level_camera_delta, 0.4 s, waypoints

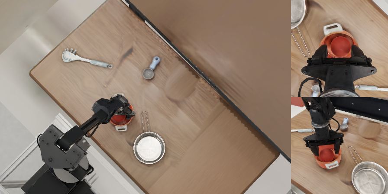R -83 1322 195, 0 100 0, -99 0 15, 49. Camera 1372, 0 98 18, 100 0 0

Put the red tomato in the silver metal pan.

R499517500499500501501
